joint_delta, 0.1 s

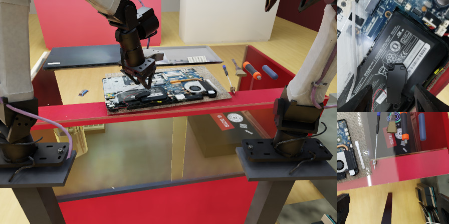R joints -13 75 90 -78 -6 -11, 277 -357 302, 47 -1 -88, -2 -100 0, 90. L joints -43 104 68 -37 -1 -1, 285 45 65, 22 -19 -96, -67 -74 -1, 42. Camera -414 3 417, 83 -5 -55, -5 -100 2

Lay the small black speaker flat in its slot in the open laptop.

L500528489525502509501
